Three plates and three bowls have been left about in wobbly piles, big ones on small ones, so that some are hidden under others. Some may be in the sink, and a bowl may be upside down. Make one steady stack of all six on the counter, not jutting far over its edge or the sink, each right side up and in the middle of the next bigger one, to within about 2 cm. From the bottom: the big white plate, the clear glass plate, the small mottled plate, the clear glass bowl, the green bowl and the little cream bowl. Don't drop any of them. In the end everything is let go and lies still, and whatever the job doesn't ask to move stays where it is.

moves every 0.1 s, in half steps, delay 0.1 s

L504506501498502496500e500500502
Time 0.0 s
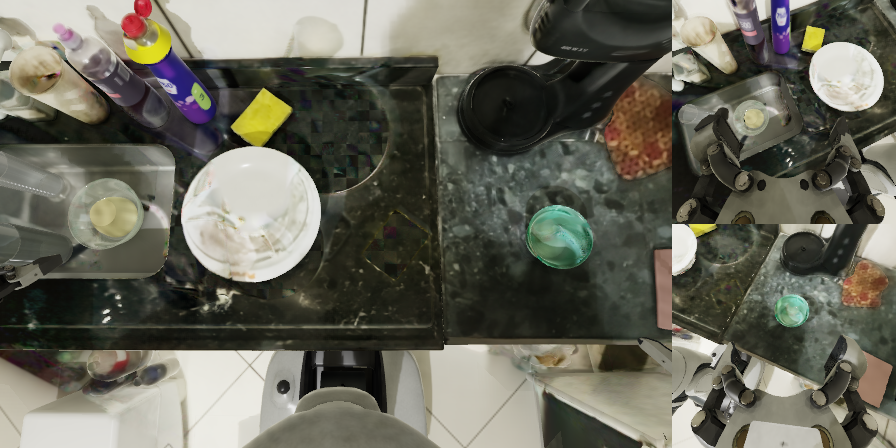C580 R608619242467560573591501541121e612617127 L389617267531562572592499461121e374628161

L519520504492506487500e499500504
L535538508485510474500e497500508
L547552508477512463500e498500512
L557562507470514453500e496498517
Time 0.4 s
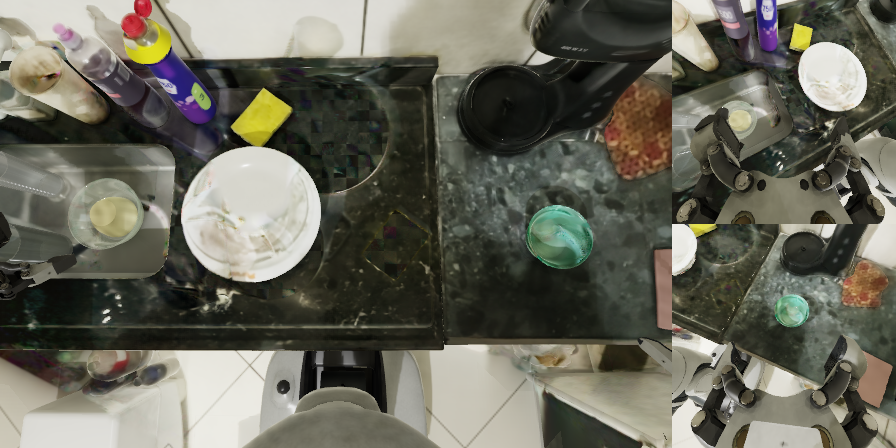C580 R608619242467560573591501541121e612617127 L394623268544562565588483456121e373628163

L563568504465512448500e496498519
L561572502461510444500e496498519
L554570499458508441500e497498521
L544568498455502443500e497496521
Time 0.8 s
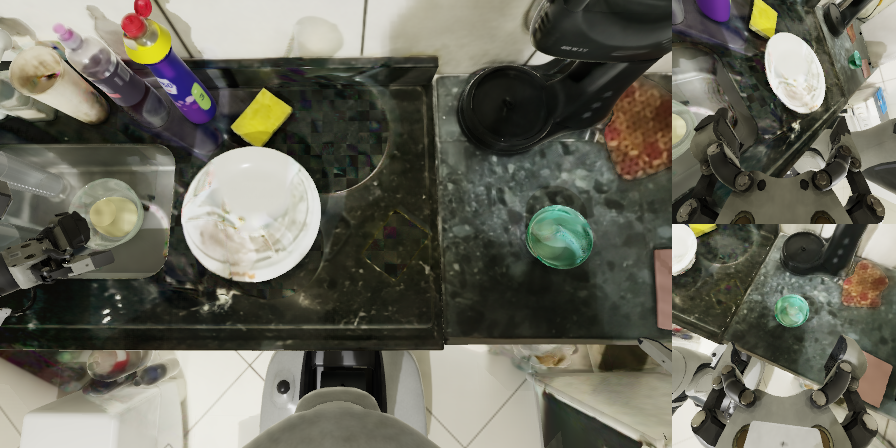C580 R608619242467560573591501541121e612617127 L407636268572553545569440459121e372628166

L532566498453498447500e496496519
L522564499456494451500e496496519
L510560501458490457500e496496515
L502556500463490464500e498496512
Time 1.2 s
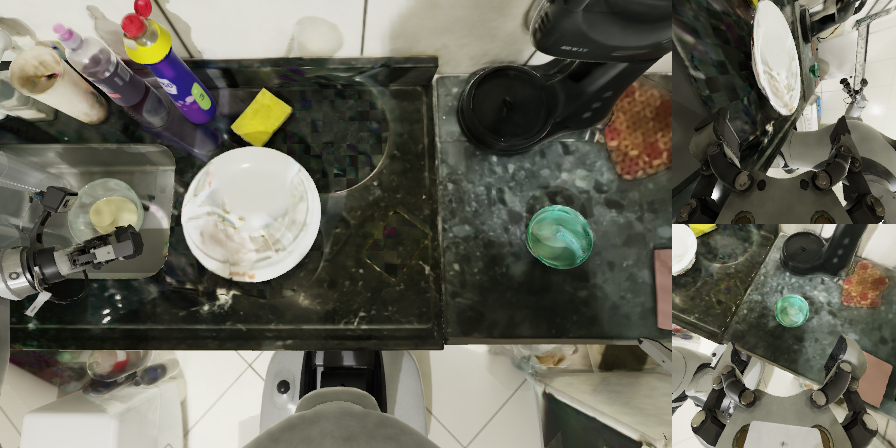C580 R608619242467560573591501541121e612617127 L414648268589533533539409485121e372627170

L496548500468490474500e498496512
L492536501475492481500e497496508
L494520501487494490500e499498506
L496510500496498497500e500498502
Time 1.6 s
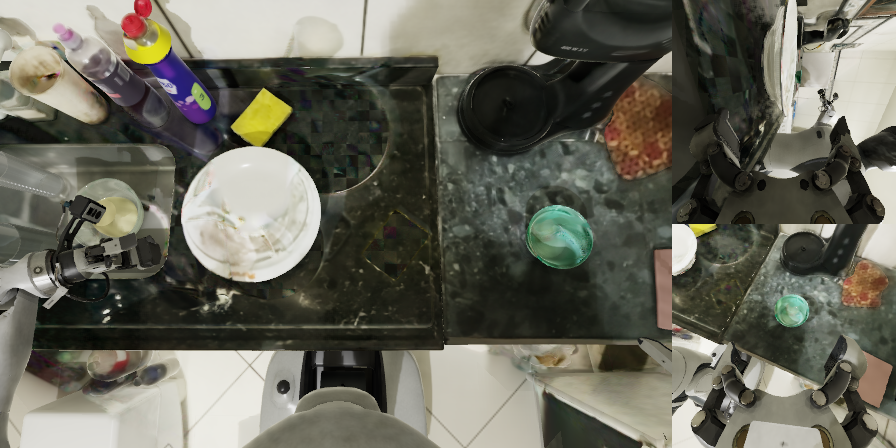C580 R608619242467560573591501541121e612617127 L413656268592523533522403506121e371626172

hold
hold
hold
hold
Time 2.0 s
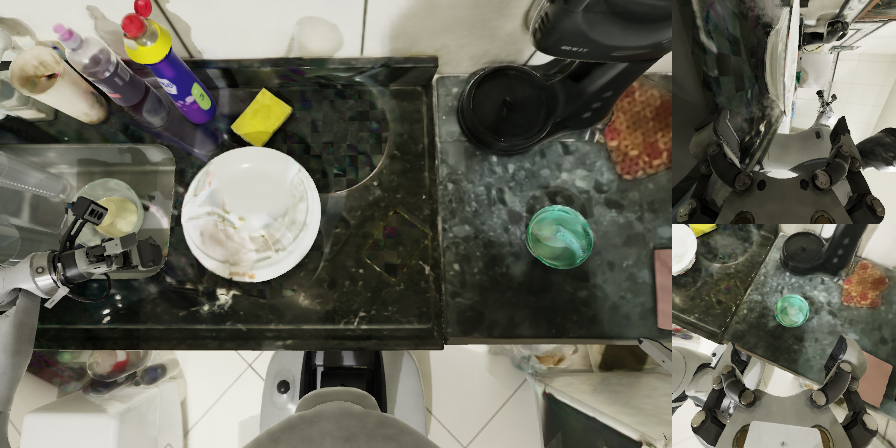C580 R608619242467560573591501541121e612617127 L413657268592522533521403507121e371626172

L504500501500500500484
L508502503500500500484
L517504504500500500460
L521506505500500500467e495482507
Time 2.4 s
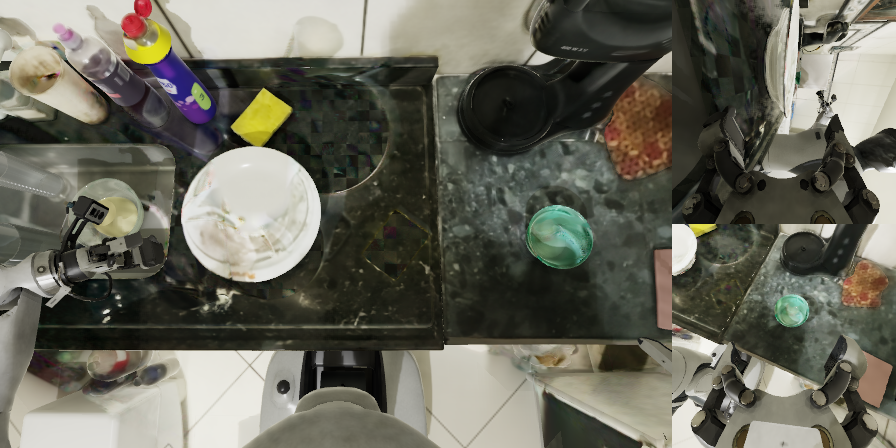C580 R608619242467560573591501541121e612617127 L414657268592522533521403507102e371626173

L525506505500500500460e493480509
L523510503498502500462
L516506502498502500474
L513502504500500500471
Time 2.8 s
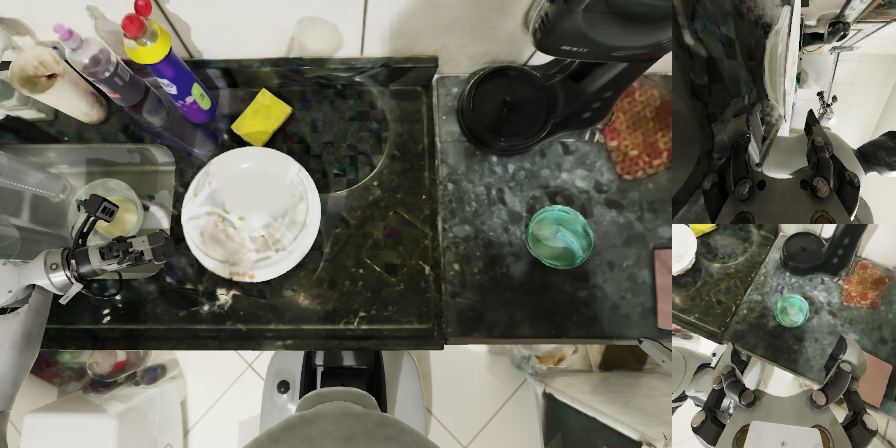C580 R608619242467560573591501541121e612617127 L418659270592522533521402507051e370624174

L512504502500500500478
L514504502500500500482e497488506
L512502502500500500491e495486507
L512502500500502500495
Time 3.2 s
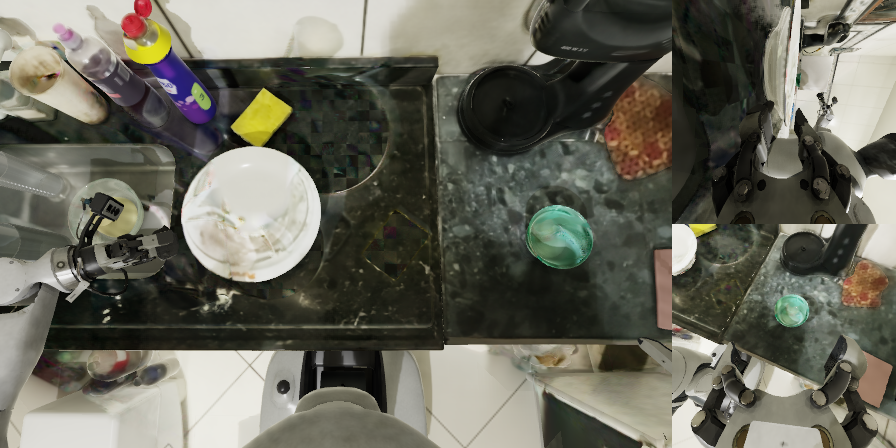C580 R608619242467560573591501541121e612617127 L420659271592522534521402507024e370624174

L512502502
L513502504
L510502503
L506500501e496490502
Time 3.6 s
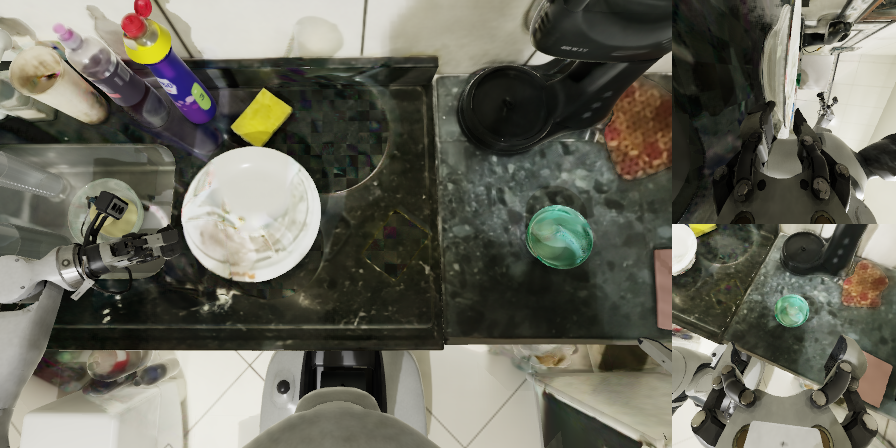C580 R608619242467560573591501541121e612617127 L422659271592522533521402507022e370623175

Le496490502
hold
hold
hold
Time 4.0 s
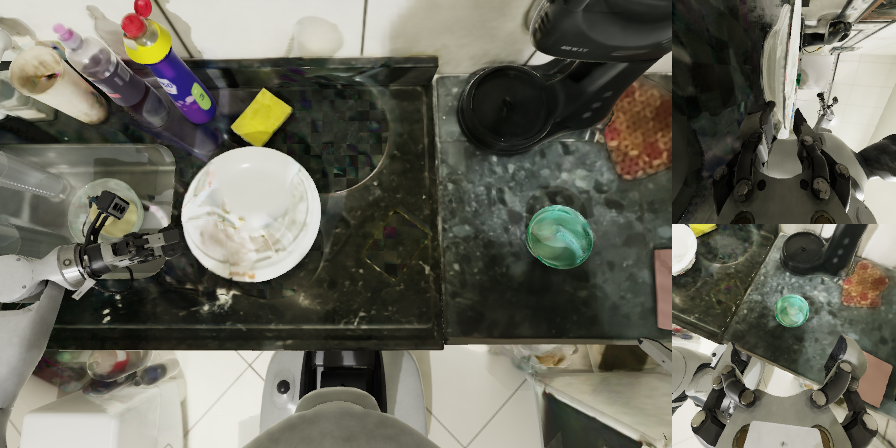C580 R608619242467560573591501541121e612617127 L422659271592522533521402507022e370622176

L506500501500500500490
L508500503500500500490
L508502501500500500493
L508502501
L508502501
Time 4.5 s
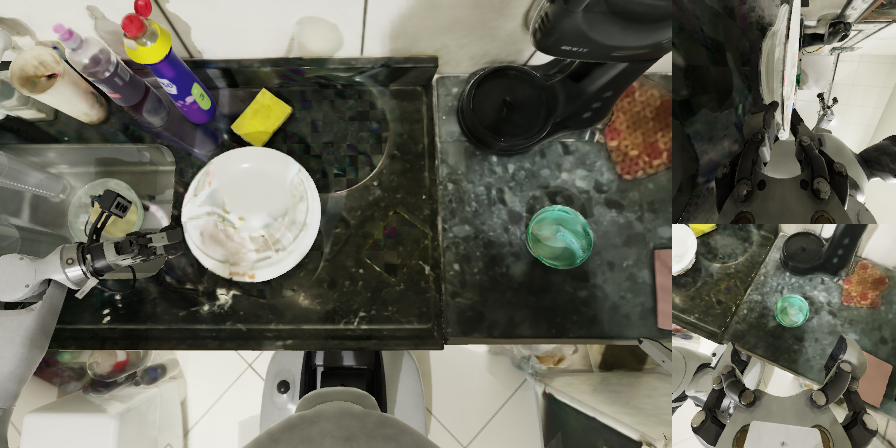C580 R608619242467560573591501541121e612617127 L424659272592522533521402507014e370623176

L508502501
L510500503
L510500503
L510500503
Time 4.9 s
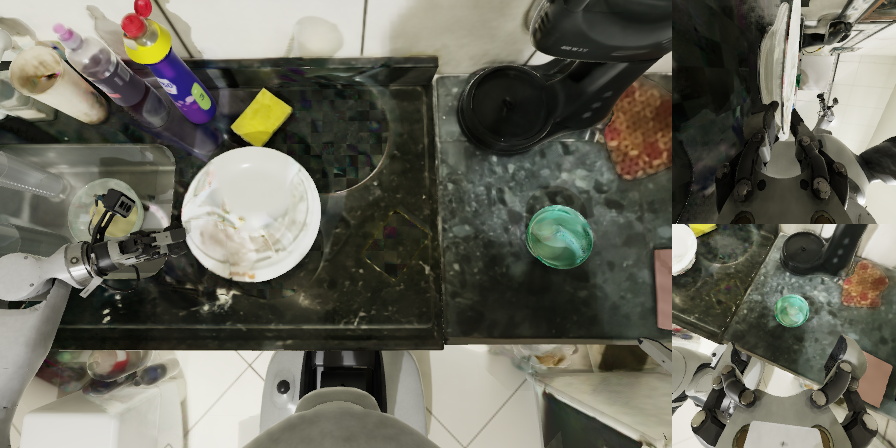C580 R608619242467560573591501541121e612617127 L425659272592522533521402507014e370623176

L510500503
L510500503
L511498505
L513498504e499494506
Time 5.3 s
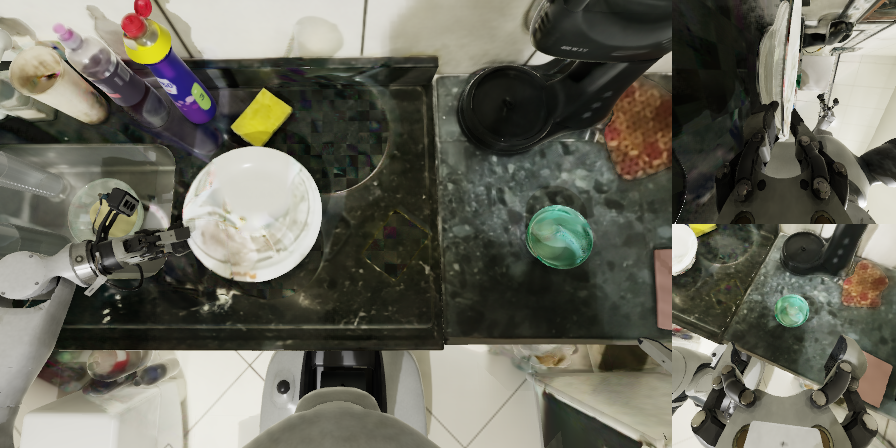C580 R608619242467560573591501541121e612617127 L427660273592522533521403508014e370624176

L510496503e499494504
L510496503
L511496505
L512496502
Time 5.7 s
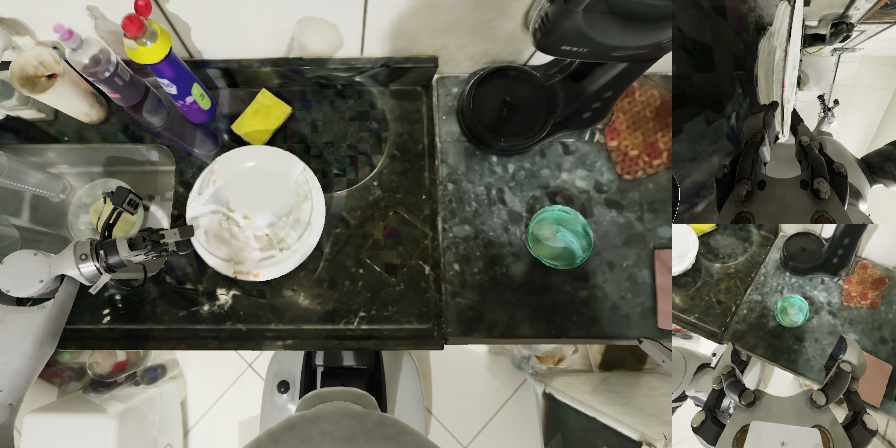C580 R608619242467560573591501541121e612617127 L429660274592522533521403508014e370624177

L510496501
L510496503
L511496505
L508496503
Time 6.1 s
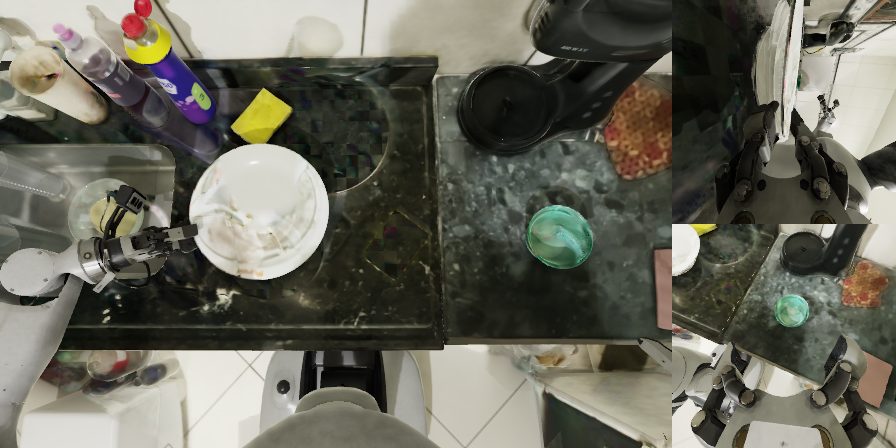C580 R608619242467560573591501541121e612617127 L430660274592522533521403508014e370624177

L508496501
L508496503
L506496501
L504496501
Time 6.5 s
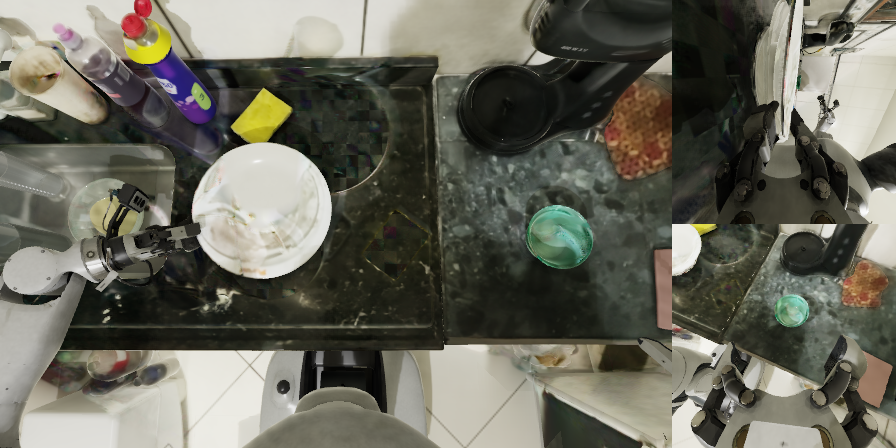C580 R608619242467560573591501541121e612617127 L432660275592522533521403508014e371625178

L502496500
hold
hold
hold
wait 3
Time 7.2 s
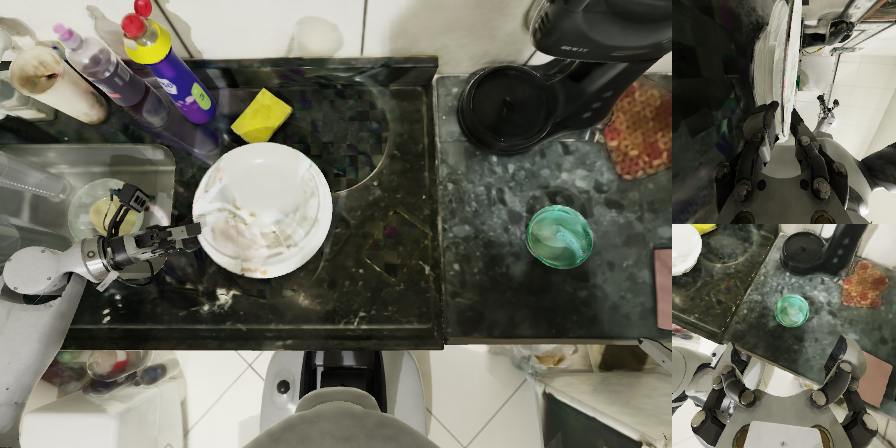C580 R608619242467560573591501541121e612616127 L432659275592522533521402507014e371625178

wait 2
R496500502e502498504
R490498513499496506500e512494513
R475496527498490512500e526488527
R465496541496488517500e535482540
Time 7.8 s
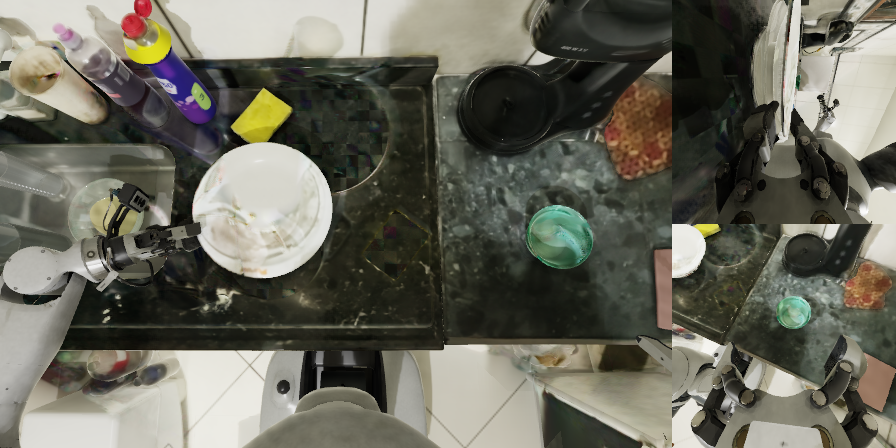C580 R607619243466560573591502541121e613616128 L432659275592522533521402507014e371625178

R452498550493486521500e543480553
R441502560489482528500e549478568
R430504567488480532500e551476582
R418510571482480534500e550476596
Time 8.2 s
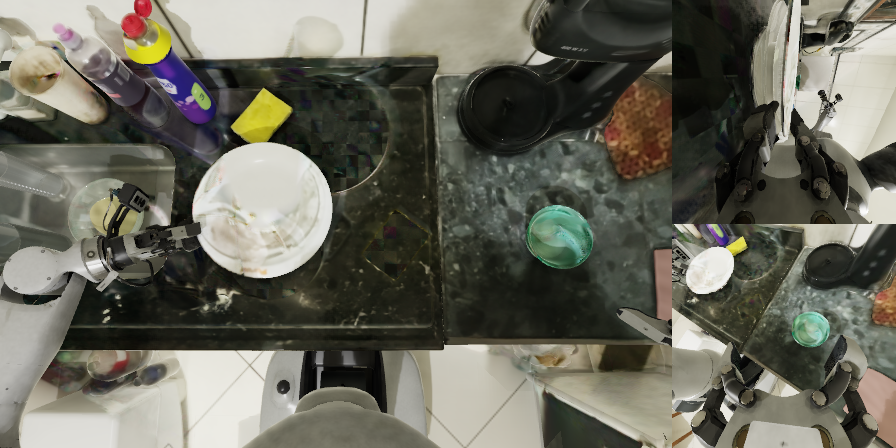C580 R596618254447555564583521551121e622612141 L432659275592522533521402507014e371625178

R407516574478478535500e546480609
R399524575474478535500e540484622
R388532572468480536500e528492629
R380542570464482537500e517500633
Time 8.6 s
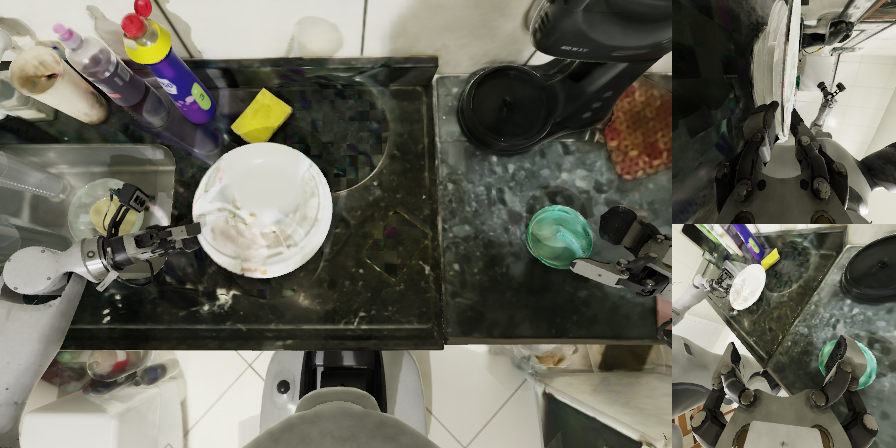C580 R577621269425546547566551555121e630608162 L432659275592522533521402507014e371625178

R373550564462482535500e503506635
R368556557460484531500e491512634
R365560547459486527500e478522630
R363568533457486526500e467530621
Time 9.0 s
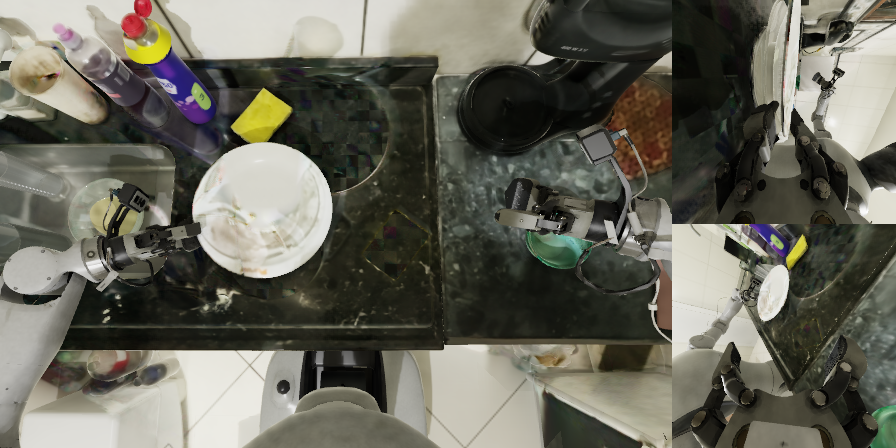C580 R555629281412537530547576545121e631609186 L432659275592522533521402507014e371625178

R364570523458488521500e458534612
R369570514460488517500e452534601
R375566504462488515500e448536587
R389562496467492510500e449534573
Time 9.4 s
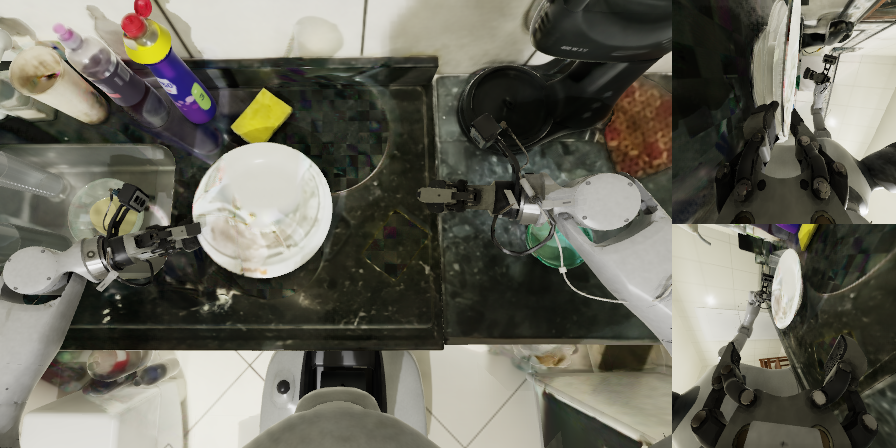C580 R525644287404527511529594520121e622616210 L432659275592522533521402507014e371625178

R402554490473492507500e453530558
R420544488477492507500e459526545
R442532491482496504500e468520532
R465520494490498501500e482512516
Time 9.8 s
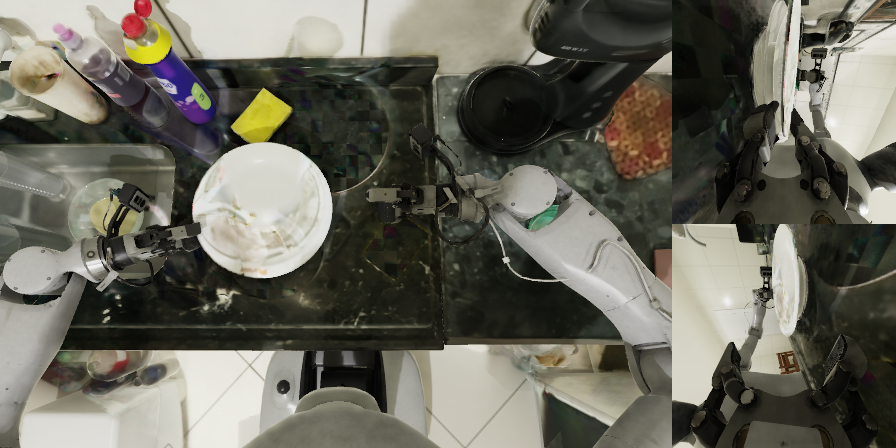C580 R507653285403523502523597503121e614621221 L432659275592522533521402507014e371625178

R486508498e491506507
R496502500
hold
hold
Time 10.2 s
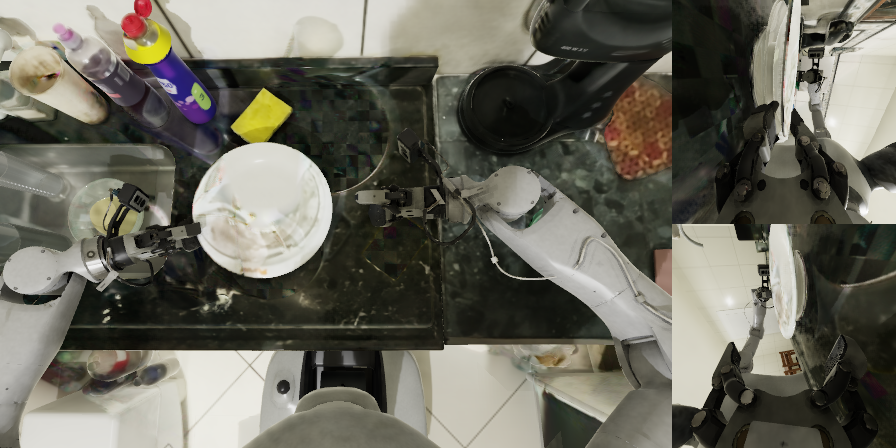C580 R504655284403523500523597501121e612623223 L432659275592522533521402507014e371625178

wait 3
R494504501500500500484 L500502500500500500486
R490510499500500500484 L500502500500500500486
R482514498500500500461 L500502500500500500494
R478518499500500500469 L500500500500500500494
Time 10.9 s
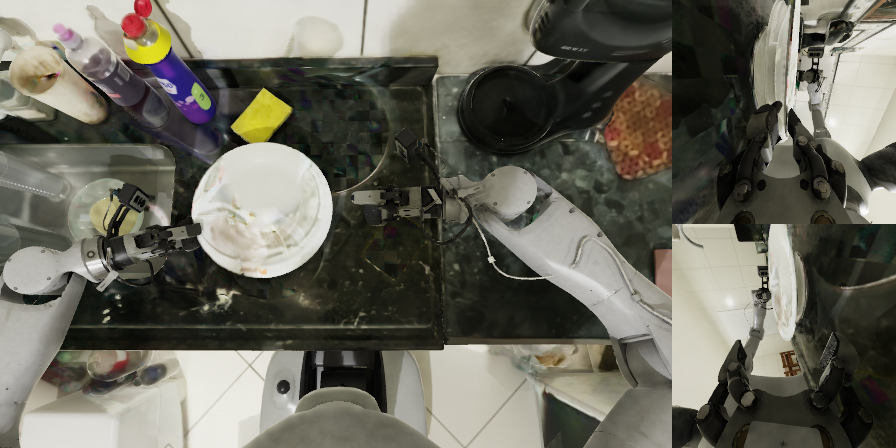C580 R503656285403523501523597500101e611623224 L432659275592522533521402507007e371625178

R482514498500498500482 L500500500500500500494
R484514498500498500464
R480516499500500500467
R479516497500500500480
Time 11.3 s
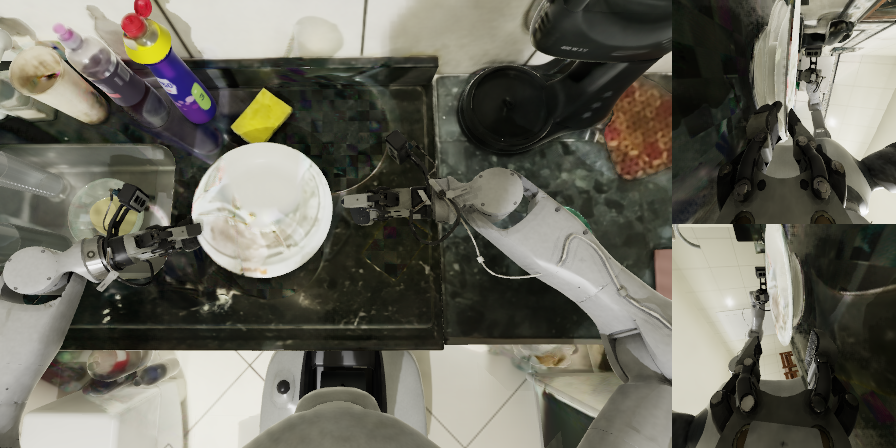C580 R499659285403522501522597500056e609625225 L432659275592522533521402507007e371625178

R479512497500498500477
R476510499500500500480
R471510498500500500488
R479508495
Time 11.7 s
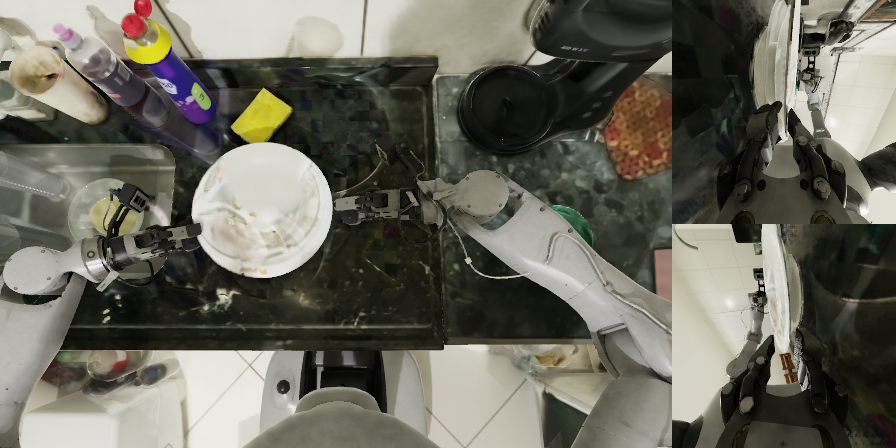C580 R494661285402522501522598500026e606626227 L432659275592522533521402507007e371625178

R479506497
R476506501
R475506497
R484504498
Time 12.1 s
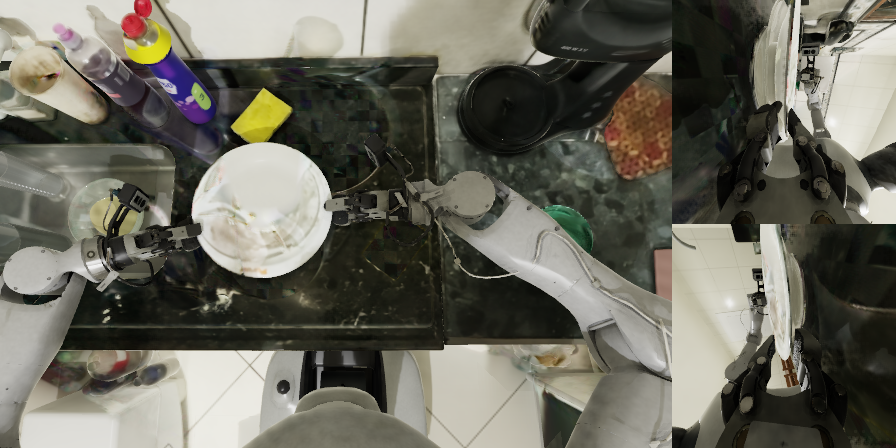C580 R490661285402522501522598500025e604627229 L432659275592522533521402507007e371625178

R490504497
R494496499500500498500
R498490498500500496500
R498482498501498496500
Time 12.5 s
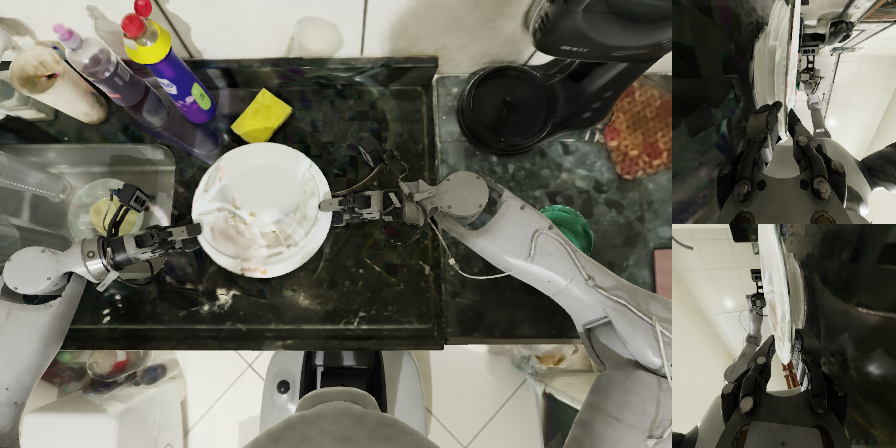C580 R488662285403523501523597499025e603627230 L432659275592522533521402507007e371625178

R498480500
R498478498502500498500
R496480499501500496500
R494480499
